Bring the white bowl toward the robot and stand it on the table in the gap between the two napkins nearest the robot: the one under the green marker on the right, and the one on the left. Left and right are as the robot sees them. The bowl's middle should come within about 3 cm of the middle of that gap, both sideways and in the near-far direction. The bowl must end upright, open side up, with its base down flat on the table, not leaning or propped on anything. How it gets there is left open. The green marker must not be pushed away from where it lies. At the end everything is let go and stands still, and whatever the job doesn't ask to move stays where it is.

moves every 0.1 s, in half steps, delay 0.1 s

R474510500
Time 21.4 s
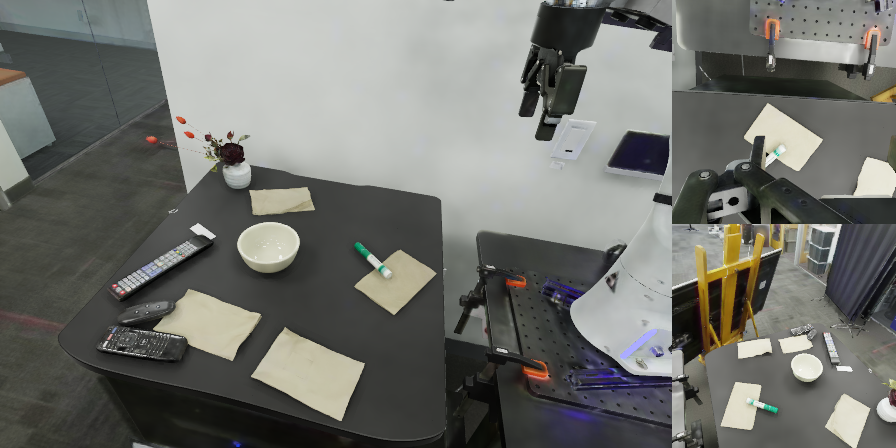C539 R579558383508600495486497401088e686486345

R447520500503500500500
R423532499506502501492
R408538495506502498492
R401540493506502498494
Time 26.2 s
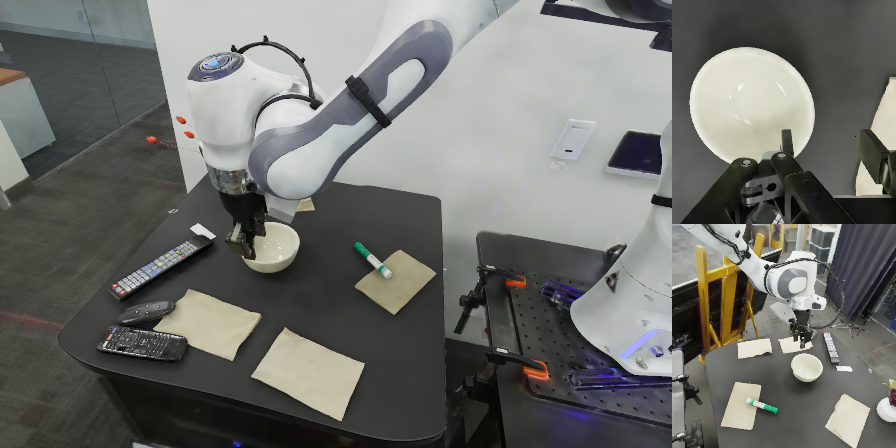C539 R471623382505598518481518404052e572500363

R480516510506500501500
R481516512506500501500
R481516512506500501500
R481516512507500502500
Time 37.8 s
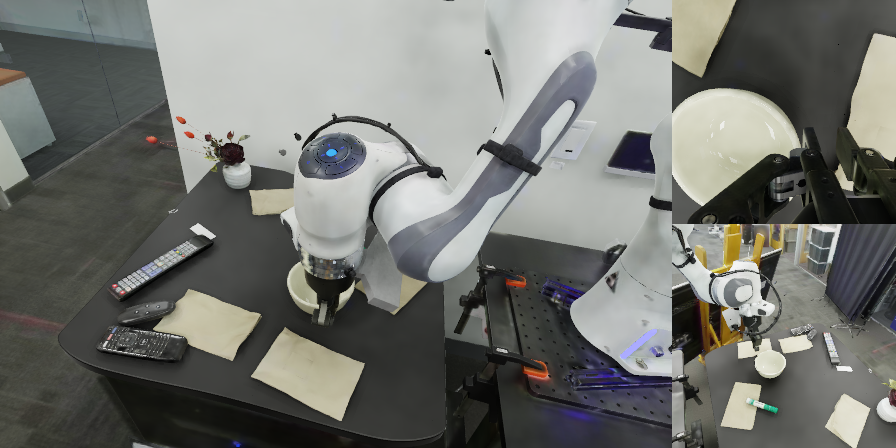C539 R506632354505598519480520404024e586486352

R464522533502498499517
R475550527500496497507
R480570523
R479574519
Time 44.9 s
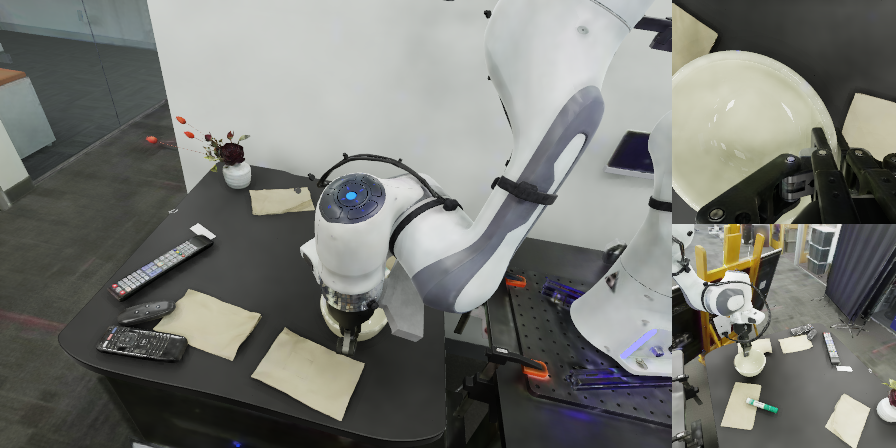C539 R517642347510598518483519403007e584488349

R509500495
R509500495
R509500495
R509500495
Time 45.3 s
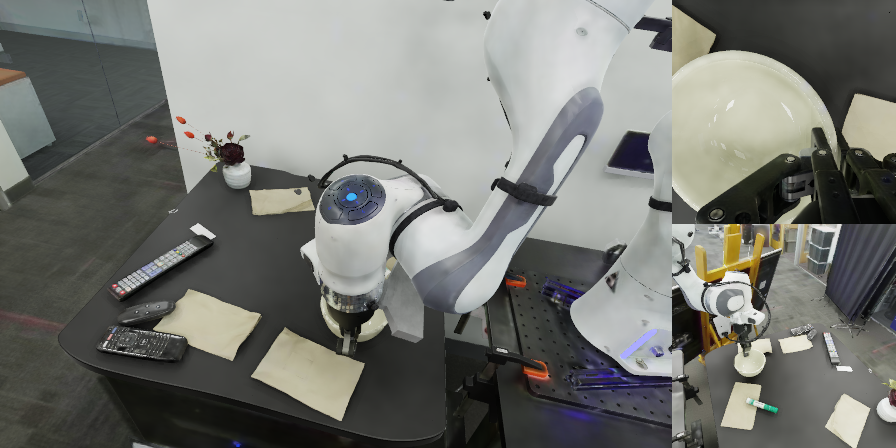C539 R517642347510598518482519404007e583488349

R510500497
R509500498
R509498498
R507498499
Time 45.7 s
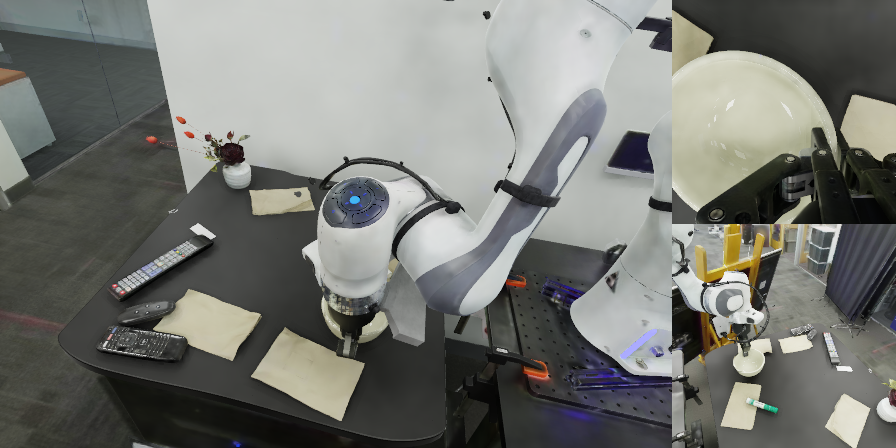C539 R518642346509598518482520404008e584488349

R506498501
R504498502
hold
hold
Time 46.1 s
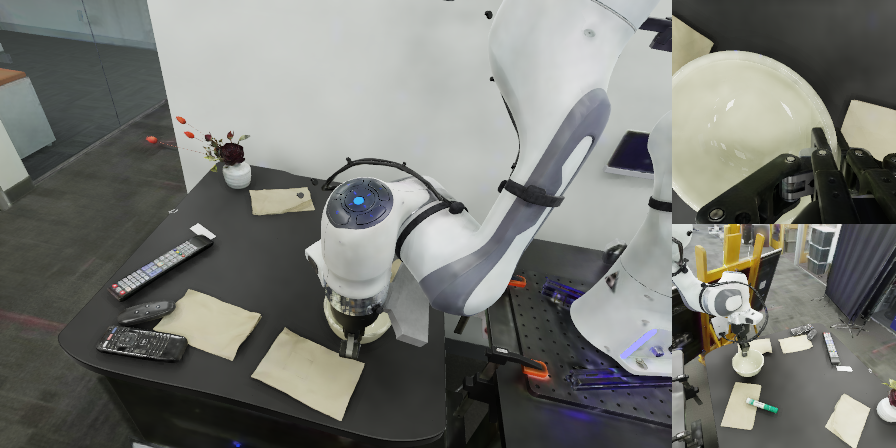C539 R519642346510598518482520404008e584488349

hold
hold
R498498501500500500524
R498498501500500500524
R498498501500500500523
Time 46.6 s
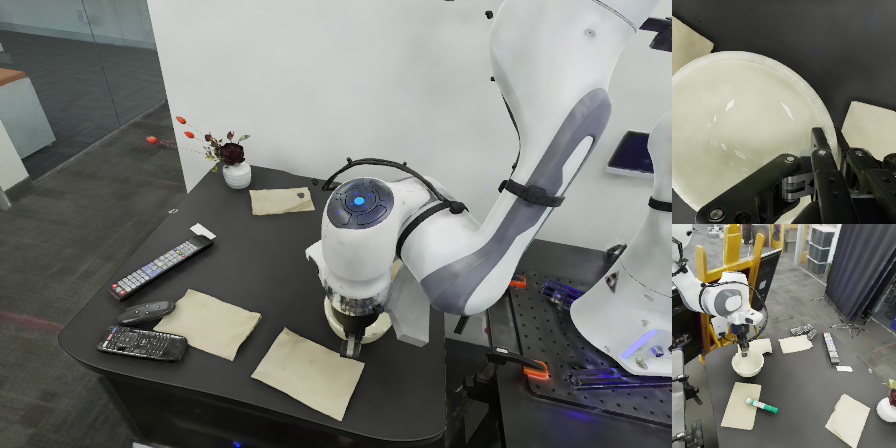C539 R519642346510598518482520404012e584488349

R498500501500500500515
R498500501500500497506
hold
hold
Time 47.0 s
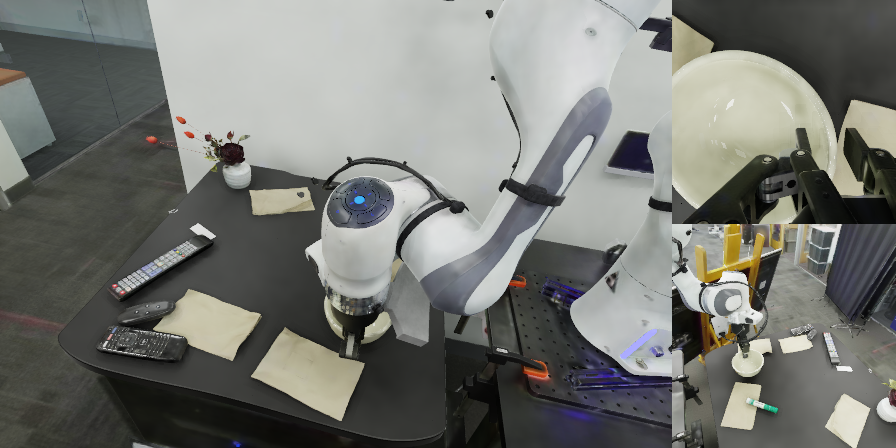C539 R519642346510598518482520404031e584488349

hold
hold
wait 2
R496500498
R495484494498500501510
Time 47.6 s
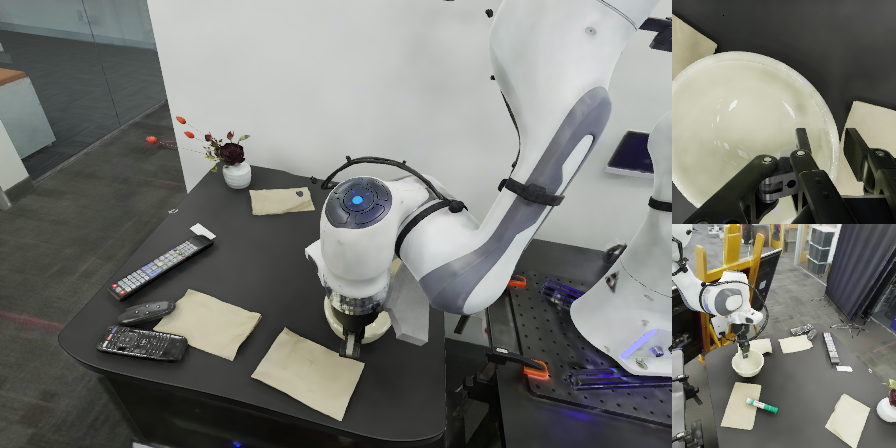C539 R519642347510598519482521404031e584487349

R495466491498498501510
R495432486498500501513
R493404485499500498505
R496384485497500500507
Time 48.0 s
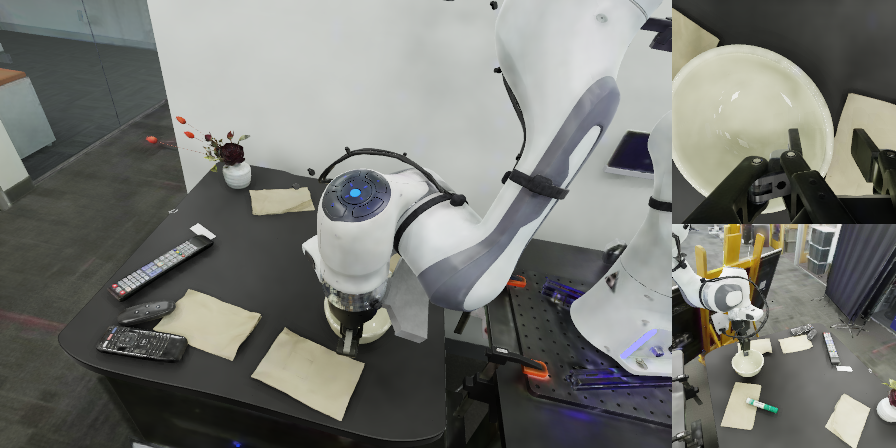C539 R517637346510598519482521404044e587485349

R499376486
R504392492
R508408494
R510446497
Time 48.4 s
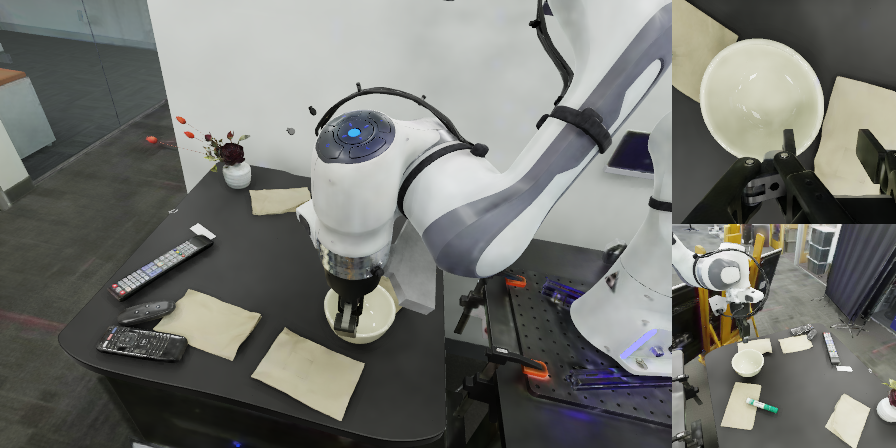C539 R516620344510598520481521404049e597479350

R510474497
R510496497
R512506496
R510508497
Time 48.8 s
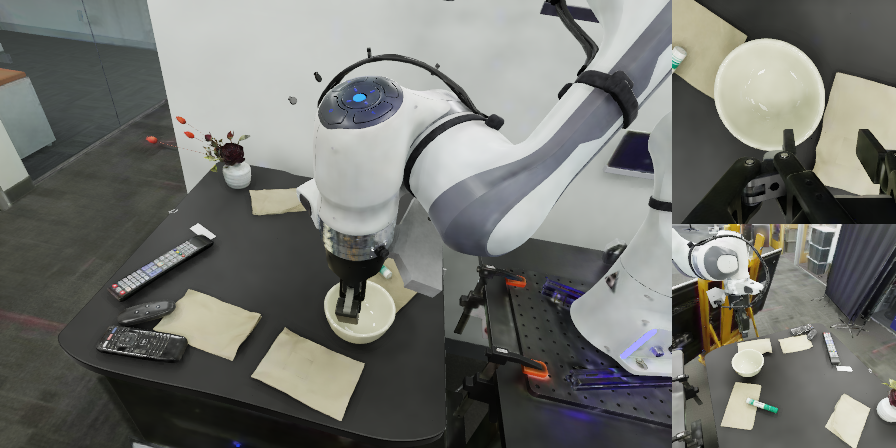C539 R516614344510598520481521404049e601477351

R509506495
R508504497
R503502498
hold
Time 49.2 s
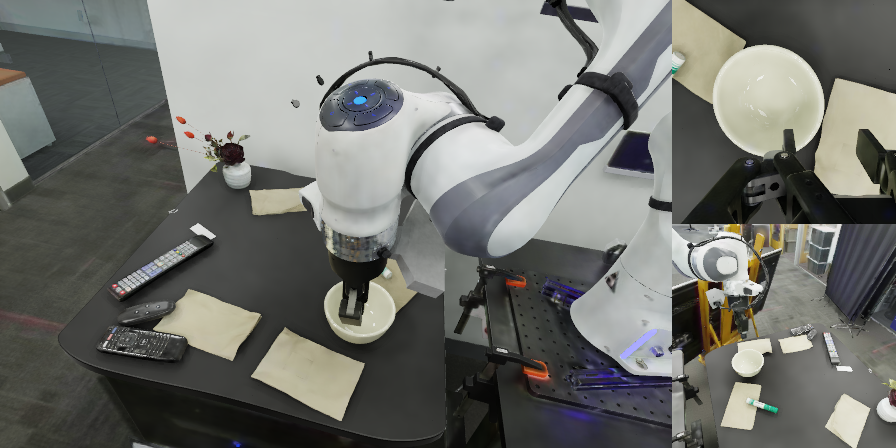C539 R517615344511598519482521404049e601477351

hold
hold
hold
hold
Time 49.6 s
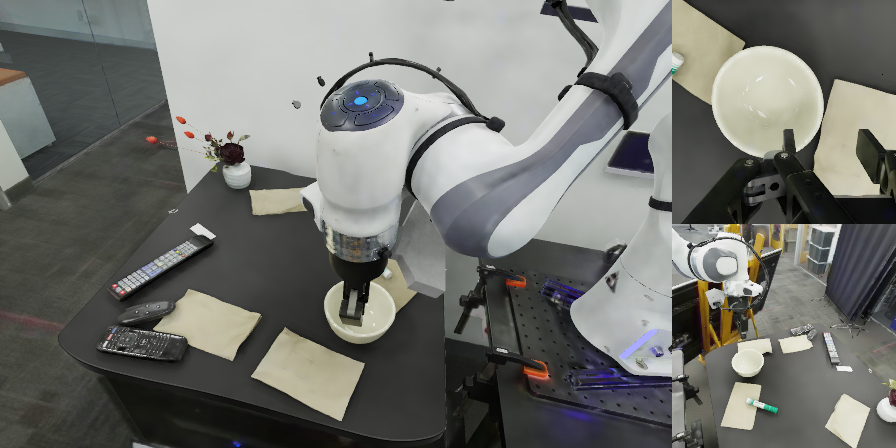C539 R517615344511598518482520404049e601477351

hold
hold
hold
hold
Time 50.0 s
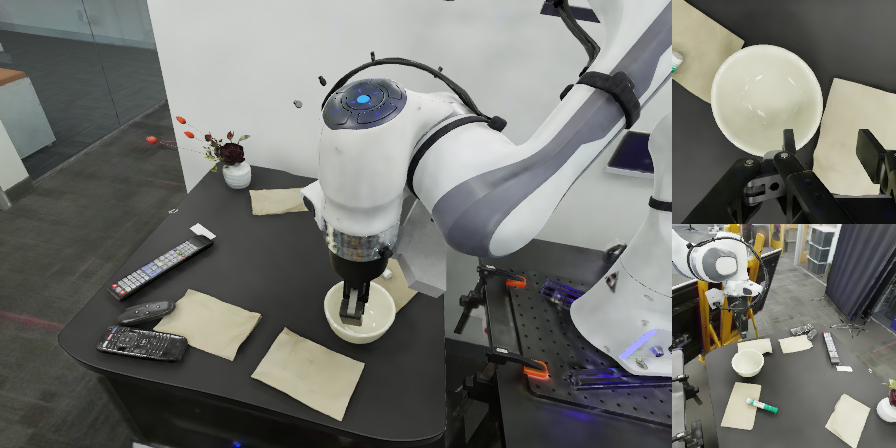C539 R517615344510598518482520404049e601477351

hold
hold
hold
hold
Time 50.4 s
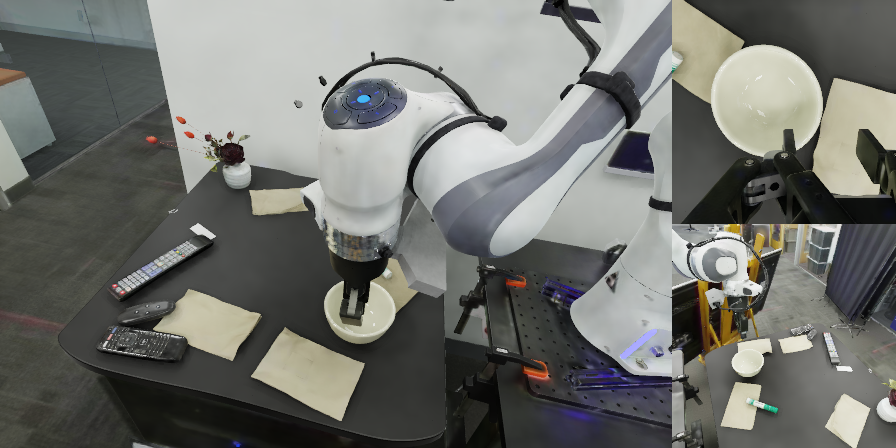C539 R517615344510598518482520404049e602476351

hold
hold
hold
hold
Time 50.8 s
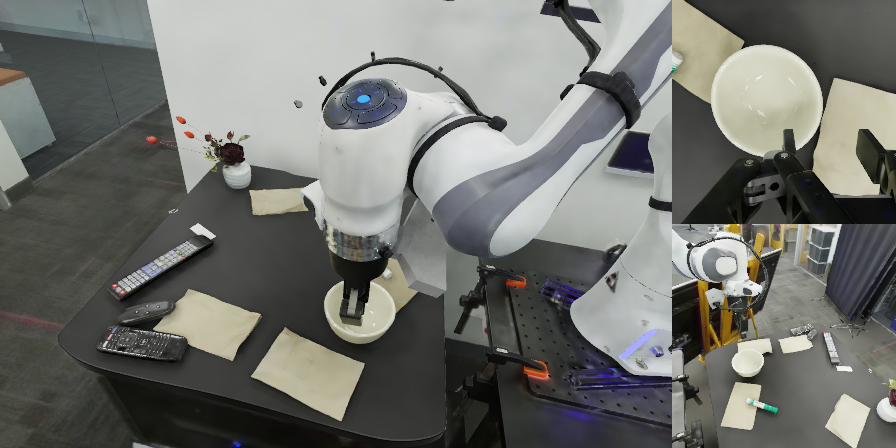C539 R517615344510598518482520404049e602476351

hold
hold
hold
hold
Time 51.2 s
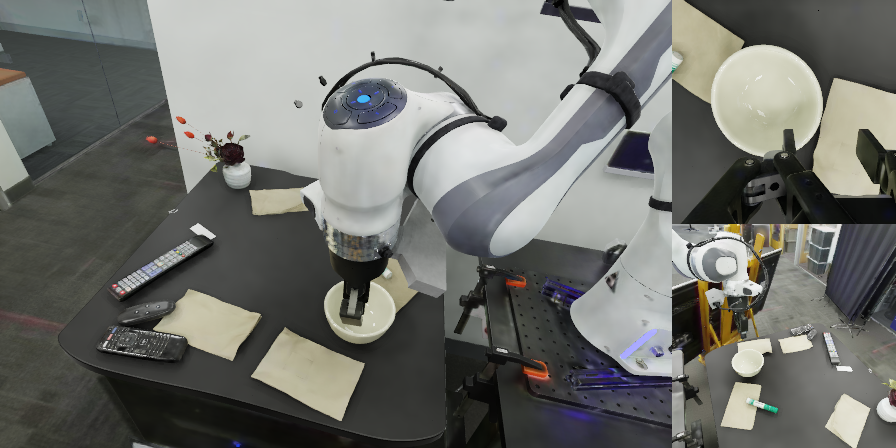C539 R517615344510598518482520404049e602476351

done
